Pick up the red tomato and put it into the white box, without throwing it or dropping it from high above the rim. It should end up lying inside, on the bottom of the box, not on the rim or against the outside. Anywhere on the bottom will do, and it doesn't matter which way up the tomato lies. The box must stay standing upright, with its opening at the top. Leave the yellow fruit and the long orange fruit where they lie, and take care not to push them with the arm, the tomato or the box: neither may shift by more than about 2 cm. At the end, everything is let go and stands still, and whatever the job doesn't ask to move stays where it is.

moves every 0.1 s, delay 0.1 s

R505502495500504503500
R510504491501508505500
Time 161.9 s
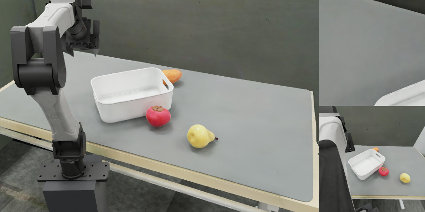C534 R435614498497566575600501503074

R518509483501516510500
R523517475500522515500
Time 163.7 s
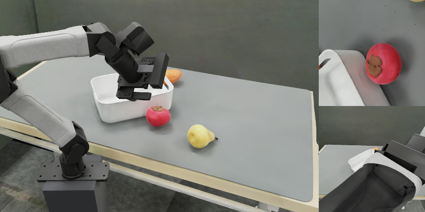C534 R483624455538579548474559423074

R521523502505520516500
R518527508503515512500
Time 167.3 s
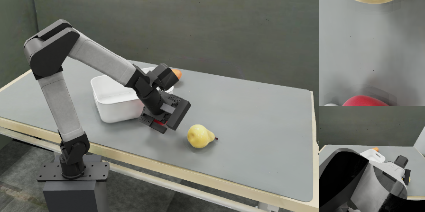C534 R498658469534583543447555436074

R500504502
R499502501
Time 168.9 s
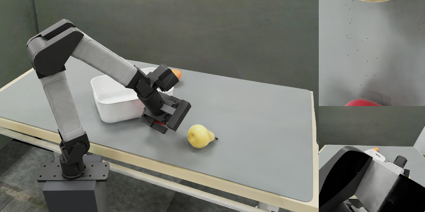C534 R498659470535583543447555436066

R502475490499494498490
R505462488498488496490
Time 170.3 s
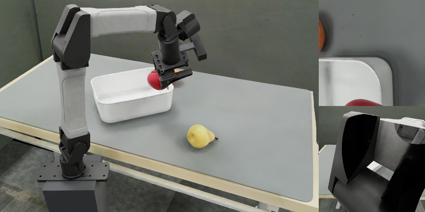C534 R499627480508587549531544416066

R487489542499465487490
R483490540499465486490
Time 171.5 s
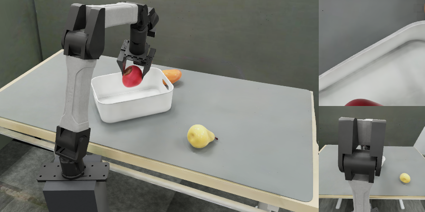C534 R474642505487593535597519487066

R501531500500492497490
R501526500500495498490
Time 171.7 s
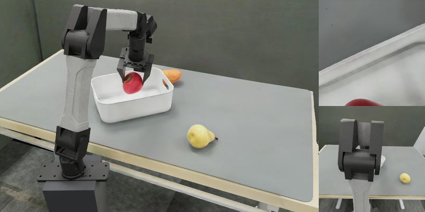C534 R474649505487593534598516493066

R500518500500497499490
R500513500
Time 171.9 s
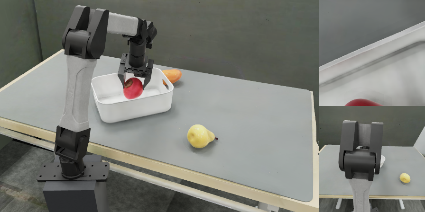C534 R474654505488594533599515494066

R500509501
R500506501
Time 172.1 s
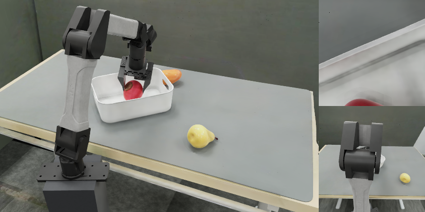C534 R474656505487594533599515494066

R500503502
hold
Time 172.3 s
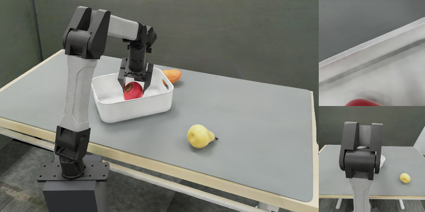C534 R474657504487594533599515494066

R501499502
R501499502
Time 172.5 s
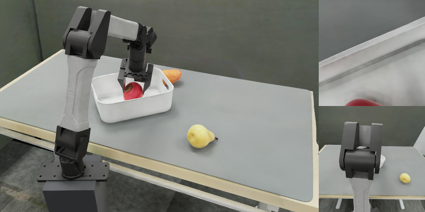C534 R473657504487594533599515495066

R501499502
R501499502
R500499502
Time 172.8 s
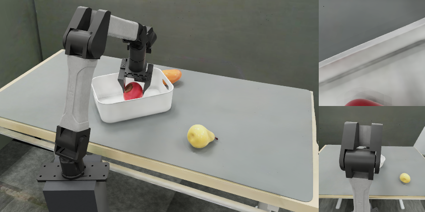C534 R474657504487594533599515495066

R500499502
R500499502
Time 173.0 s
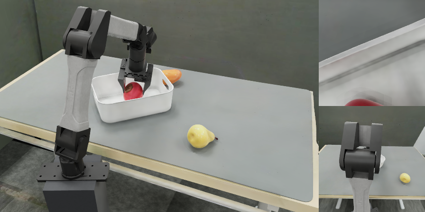C534 R474657504487594533599515496066

R500499502
R500499501
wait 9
R500499501500500500514
R500499500500500500509
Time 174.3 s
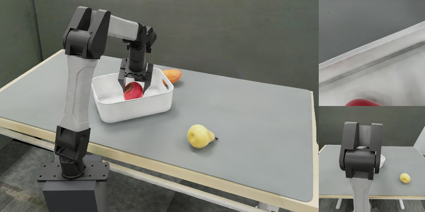C534 R474657505488594533599514496066

R500499500500500500509
hold
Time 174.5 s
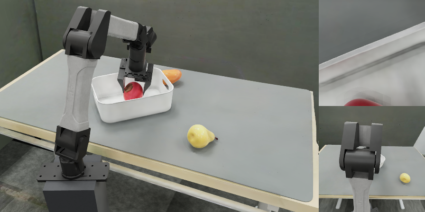C534 R474657505488594533599514496073

hold
hold
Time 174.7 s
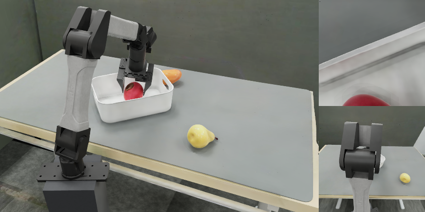C534 R474657505488594533599514496075

hold
R500492498
R501486496
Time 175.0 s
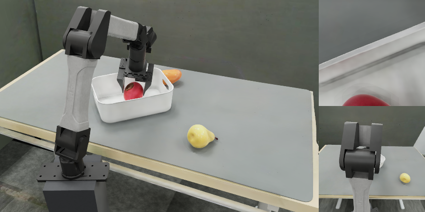C534 R474657505488594533599515496075

R502470495
R505454497
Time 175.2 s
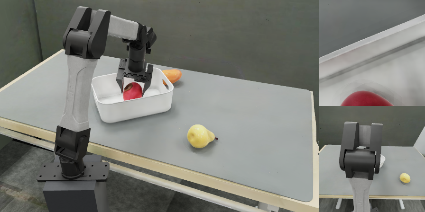C534 R473657503486594530599516496075

R507436501505500498500
R507423504506500497500
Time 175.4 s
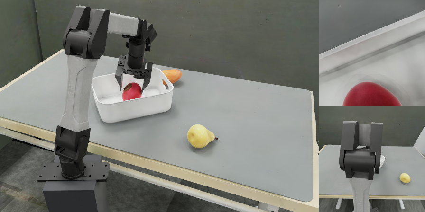C534 R472651501485595527598517496075

R508425506508501496500
R508436506508501496500
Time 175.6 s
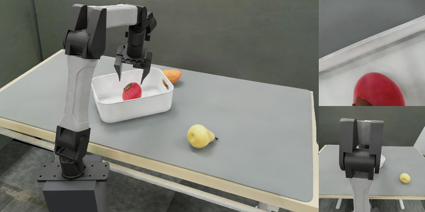C534 R472640502485595527599517497075

R505462502505501498500
R505480501504501499500
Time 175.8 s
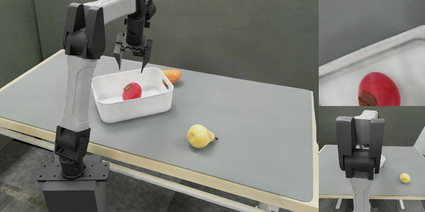C534 R473630503486594531599515497075

R504494499
R503496498
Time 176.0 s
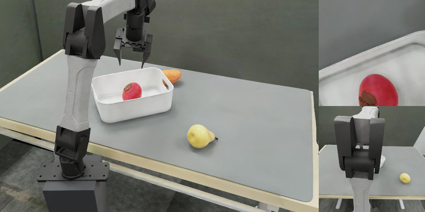C534 R473628504487594532599514498075

R503496498
R503496498
R503496499
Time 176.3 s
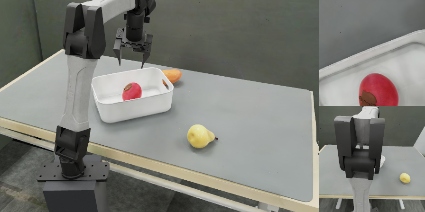C534 R473628503487594532599515497075

R502496499
R501497500
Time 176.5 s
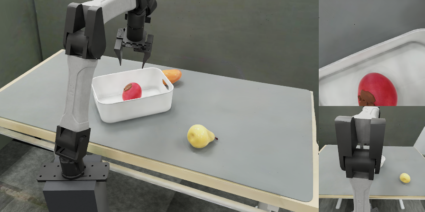C534 R474628503487594532599515497075

R500497500
R500498500
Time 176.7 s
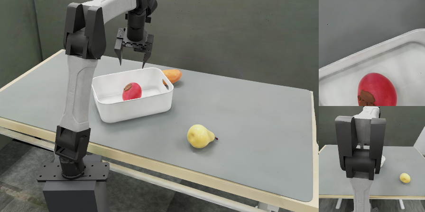C534 R474628503487594533599515497075

R500498500
hold
